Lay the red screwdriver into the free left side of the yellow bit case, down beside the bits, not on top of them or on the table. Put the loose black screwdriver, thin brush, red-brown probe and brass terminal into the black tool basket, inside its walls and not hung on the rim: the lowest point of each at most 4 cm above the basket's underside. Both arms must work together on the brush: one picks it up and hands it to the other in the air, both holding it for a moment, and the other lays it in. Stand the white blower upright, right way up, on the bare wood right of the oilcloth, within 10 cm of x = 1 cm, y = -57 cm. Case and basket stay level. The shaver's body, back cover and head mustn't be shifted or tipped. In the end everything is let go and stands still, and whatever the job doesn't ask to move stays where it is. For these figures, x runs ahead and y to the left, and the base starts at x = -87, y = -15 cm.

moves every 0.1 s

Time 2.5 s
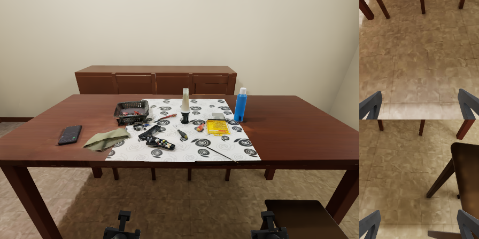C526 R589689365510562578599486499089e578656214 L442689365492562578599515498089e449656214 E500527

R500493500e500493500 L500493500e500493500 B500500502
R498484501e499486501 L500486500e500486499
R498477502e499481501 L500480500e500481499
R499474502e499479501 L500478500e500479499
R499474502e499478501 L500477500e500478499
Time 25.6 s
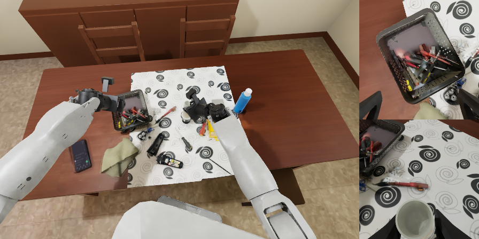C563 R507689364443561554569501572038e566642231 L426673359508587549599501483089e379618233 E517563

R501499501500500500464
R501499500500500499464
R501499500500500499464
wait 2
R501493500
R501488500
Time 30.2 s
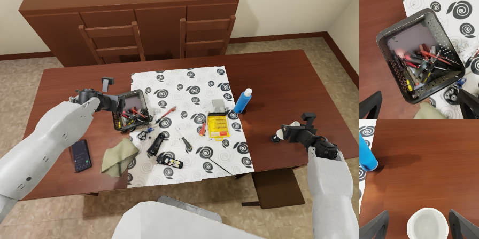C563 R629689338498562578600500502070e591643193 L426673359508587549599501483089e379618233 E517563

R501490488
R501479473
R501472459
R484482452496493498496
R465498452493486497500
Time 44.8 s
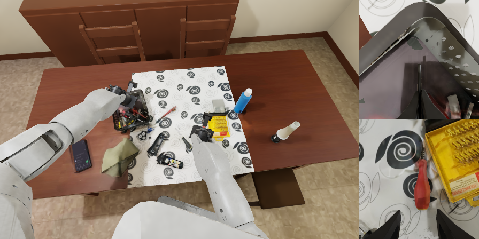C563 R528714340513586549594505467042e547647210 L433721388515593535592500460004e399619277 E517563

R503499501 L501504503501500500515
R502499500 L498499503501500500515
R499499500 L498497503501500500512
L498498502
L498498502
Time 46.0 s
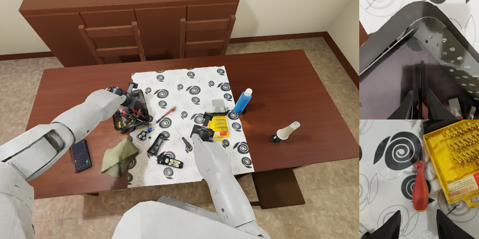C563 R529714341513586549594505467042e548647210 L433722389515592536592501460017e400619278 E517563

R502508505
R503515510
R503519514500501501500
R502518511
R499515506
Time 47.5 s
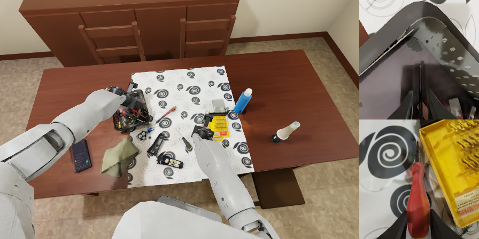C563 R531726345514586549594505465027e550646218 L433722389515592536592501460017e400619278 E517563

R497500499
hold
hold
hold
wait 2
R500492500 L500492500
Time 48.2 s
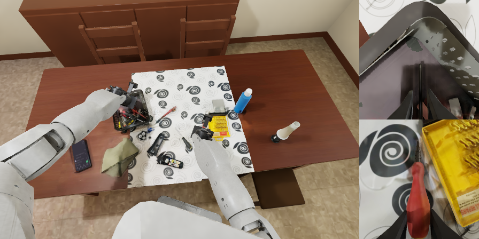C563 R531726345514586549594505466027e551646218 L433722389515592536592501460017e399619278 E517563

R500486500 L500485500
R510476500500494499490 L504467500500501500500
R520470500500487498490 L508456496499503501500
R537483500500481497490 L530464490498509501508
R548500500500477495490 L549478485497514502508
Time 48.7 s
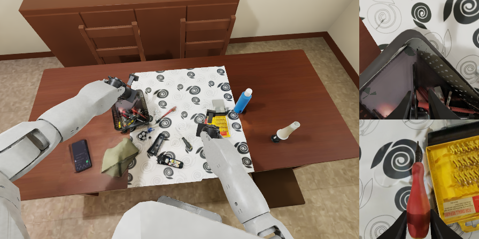C563 R534716345505586551598505482027e561647215 L436707389515592535590502456020e393614276 E517563

R541511501500484495490e556492507 L565493481497517501511
R530513502500491496490e536492508 L574497481497518500507
R515508502500497498490 L570498485497517501510e518499520
R499500502 L567497488498516501507e520498523
R493497501 L556505494499512500506
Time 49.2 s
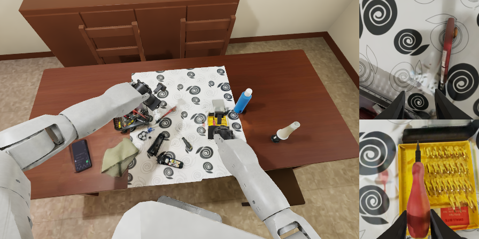C563 R547721346501586551600500498027e577644218 L470709377521595522571501429035e400615283 E517563

R495498500 L547516496500508500500
R497499500 L530521496500503500500
R498499500e507497503 L518519495
Re507497503 L507511496e507500504
R502499500 L500504499e501496504
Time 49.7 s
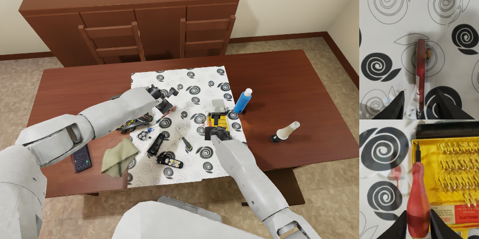C563 R542721344499586551600502499027e577644218 L482716375522595522567501426036e409619286 E517563

R507497503 L498499501
L499496505
R498500499 L499497503
L500499500
hold
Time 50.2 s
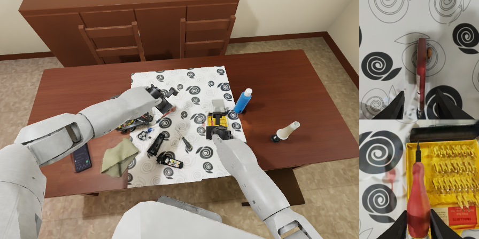C563 R544721345500586551600501498027e578644218 L481716376522595521567501426036e408618287 E517563

hold
hold
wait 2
R500503500
R500507500500499499490
R499508500
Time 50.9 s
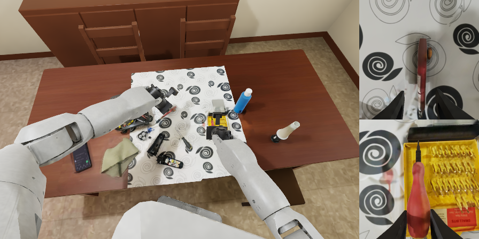C563 R545722346501586551600500498027e578644219 L481716376522595522567501426036e408618287 E517563

R498507500
R499503501
hold
R498498501501499501514
R498498502501499501509
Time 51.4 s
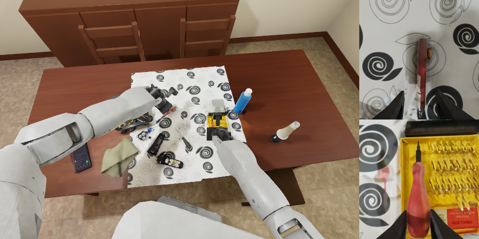C563 R545724345501586551600500499031e578644219 L481716376522595522567501426036e408618287 E517563

R498498501500500500508
R499498501
Re505498502
Re505498502
hold
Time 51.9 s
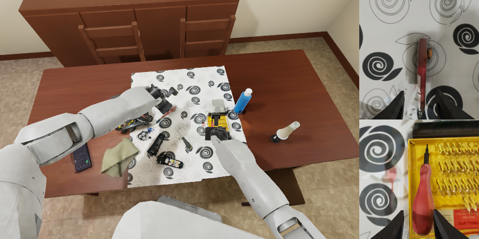C563 R544724346500586551600500499034e578644220 L481716376522595522567501426036e408618287 E517563

R503499500
hold
hold
hold
hold
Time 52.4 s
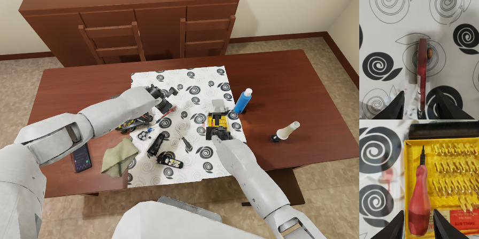C563 R545724346500586551600500499034e579643220 L481716376522595522567501426036e408618287 E517563

hold
hold
R500493500
R500486500
R503470497501499501500 L501507501500501500500
R508459495502498501500 L502514503499502500500
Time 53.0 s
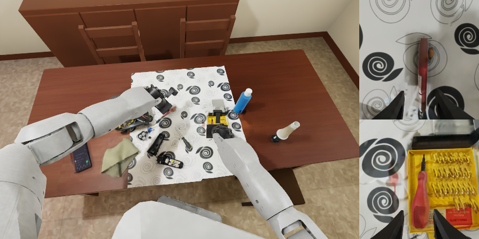C563 R544717346500585552600501499034e580643219 L481716376522595522567501426036e408618287 E517563

R525458484505496500500 L503521503e514500510
R538461475507494500500 L507523503500502500500e517502509
R545469468507494499500e563482461 L506516504
R547472467507494499500e564477462 L503511503
R535476476507494500500e551479471 L503504501500500499487
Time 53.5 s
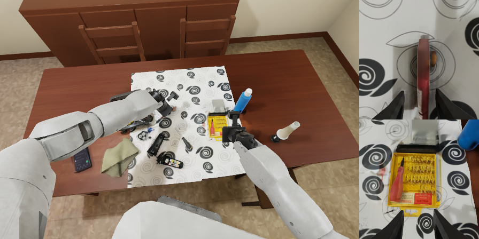C563 R559699337495579561600501507034e601639205 L482726377522595520565501424034e415620290 E517563

R526480482506495500500e538482478 L501500501500500500487
R515491489502498499500 L501500499500501500470
R505500495 L501500499500501500478
R495500499 L501500500500501500490
R495499499 L501500500500500500491
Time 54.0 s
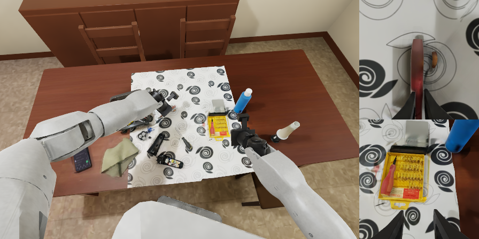C563 R565696334494576564600500510034e610635200 L482726377522595520565501424010e415620290 E517563

R497500499 L500499500500500500491
R498500499 Le498496503
R498500499
hold
hold
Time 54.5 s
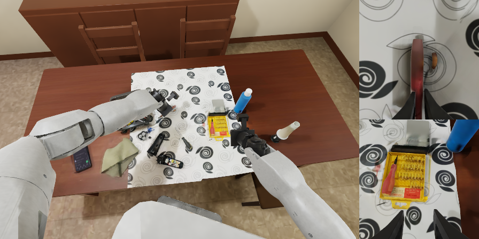C563 R565696334494577564599500510034e609635200 L482726377522595520565501424010e414618291 E517563

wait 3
L500491500
L500483500
L498463500
L495447502
L470453508501505500491
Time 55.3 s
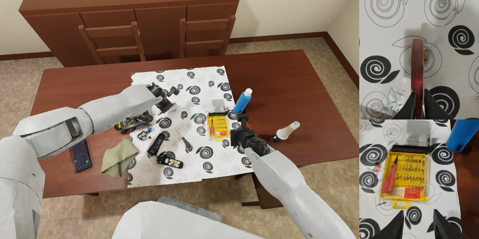C563 R565696334494577564599500510034e609635200 L483712376524595518564499423010e406614291 E517563

L446466514501510501491
L423483521502511503491
L419490524502511502491
L422494524502511501491
L426495522501511501491
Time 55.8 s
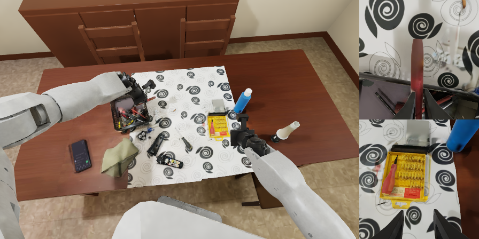C563 R565696334494577564599500510034e609635200 L449707383528595513545499411010e393600293 E517563

L429497521501511501491
L430498522502511501491
L448516517501508501491
L466533511501504501491
L492538503
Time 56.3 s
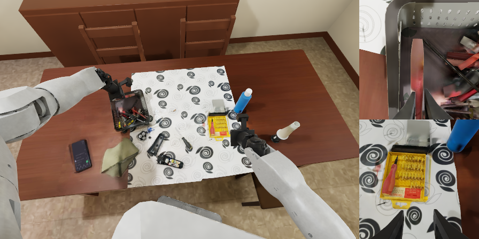C563 R565696334494577564599500510034e609635200 L420711392527595512534503406010e395598296 E517563

L510536496
L511525497
L505517499
L499507500500500500514
L496502500500500501512
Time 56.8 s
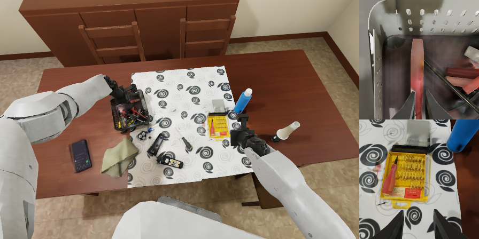C563 R565696334493577564599500510034e609635200 L425723391529595511532501405016e406606298 E517563

L498500500499500501511
hold
L498499500
hold
hold
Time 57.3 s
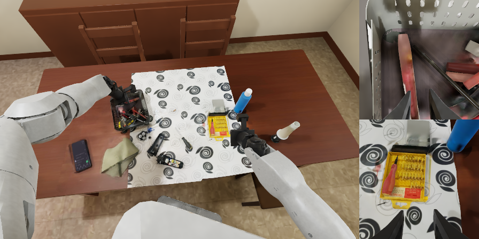C563 R565696334493577564599500510034e609635200 L423723390528595510532500405021e406606298 E517563

hold
L499492500
L499485500
L502466501
L501451502
L522455500501495500500
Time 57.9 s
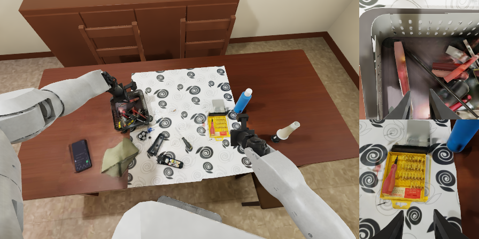C563 R565696334493577564599500510034e609635200 L426715388527596508531499405021e396600296 E517563

L542466499501490501500
L564485490499490500507
L576497486498490499507
L573503484498489500507e520524496
L571504484498490500500e524527496
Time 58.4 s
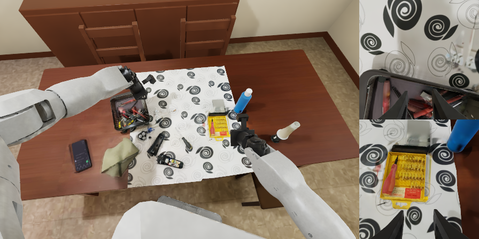C563 R565696334493577564599500510034e609635200 L451704388521596515551502414028e395600295 E517563

L571506482498490500506
L571505482497489500505
L568513484497491499505
L563521486498493499500
L546533488498496500500
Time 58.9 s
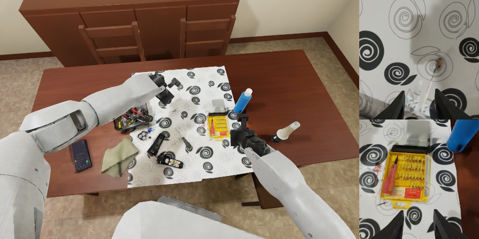C563 R565696334493577564599500510034e609635200 L485709383517597518565502424035e413615295 E517563

L532542488
L517534494
L509522499e516502505
L504509500e505497505
L501498505
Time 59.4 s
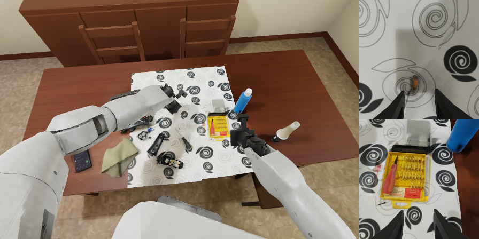C563 R565696334493577564599500510034e609635200 L492724378516598514565500424035e424620295 E517563

L500494507
L500495505
L500498502
hold
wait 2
L500502500
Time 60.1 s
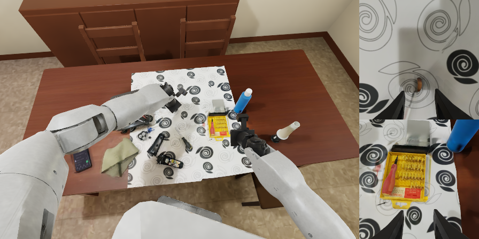C563 R565696334493577564599500510034e609635200 L492723380517597516566501425035e424619295 E517563

L501505499
L501507498
L503507497
L504507497
L504508497e504497504
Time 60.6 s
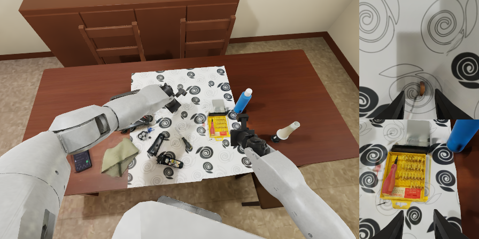C563 R565696334493577564599500510034e609635200 L492725380517597516566501425035e426620295 E517563

L503507497e502495505
L502504500
L500500500
L500500500
hold
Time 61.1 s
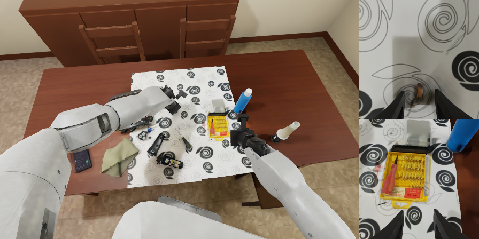C563 R565696334493577564599500510034e609635200 L492727380516597516566502425035e426619296 E517563

hold
L502500498499500500465
L502500498499500500465
L501500499500500500480
hold
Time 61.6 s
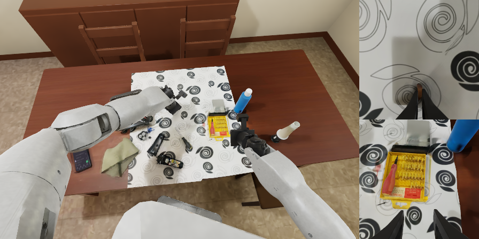C563 R565696334493577564599500510034e609635200 L492727379517597516566501425005e426619296 E517563

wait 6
L500491500
L499484500
L499463501
L494448502
L472451505
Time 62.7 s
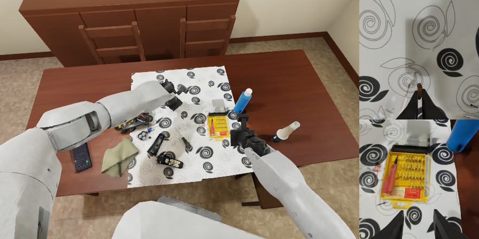C563 R565696334493577564599500510034e609635200 L493713379518597516566500425005e418615296 E517563

L451461506e450468502
L430480509e451466500
L420491511
L419495513
L422497511
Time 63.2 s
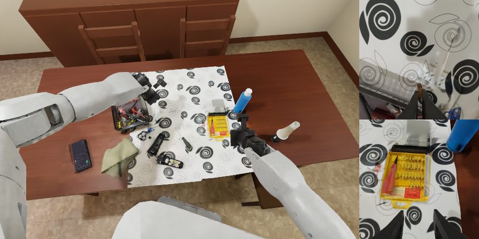C563 R565696334493577564599500510034e609635200 L462706382518597515566500425005e398603295 E517563

L424498510
L425497510
L426498510
L425500510
L444518507
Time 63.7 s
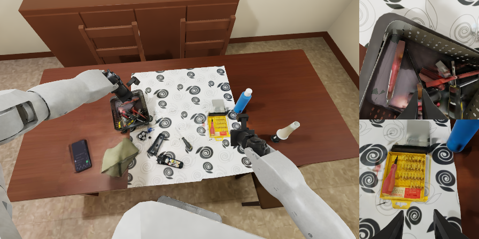C563 R565696334493577564599500510034e609635200 L432707385518597515566500425005e388595292 E517563

L465535504
L491538499
L508534495
L509524497
L502516499
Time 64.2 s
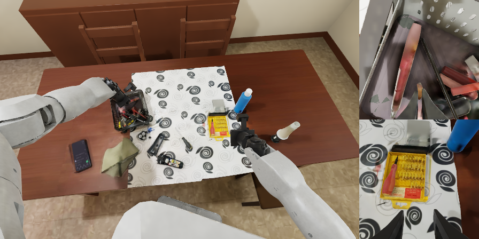C563 R565696334494577564599500510034e609635200 L424722387518597516566501425005e396603294 E517563

L497507500500500500514
L495501499500500500512
L497500499499500500510
L497500499
L497499499
